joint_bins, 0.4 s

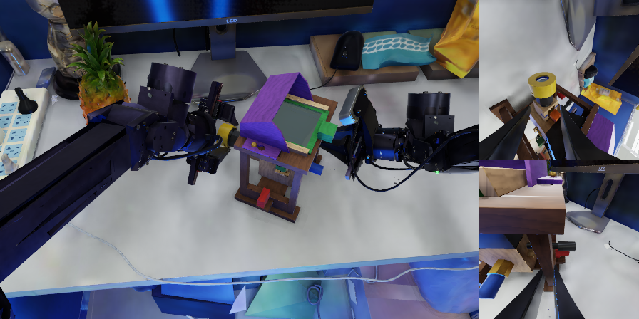R joints -15 118 61 17 -59 -37, 472 -274 70, 59 72 -36, 78 -63 0, 12. L joints -37 138 120 -27 14 -87, 496 -102 103, 39 -61 -69, 57 -43 70, 45. Camera 71 -12 607, 59 -15 -80, -25 -97 0

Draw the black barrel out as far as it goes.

128 128 128 128 128 128 0 128 128 128 128 128 128 132
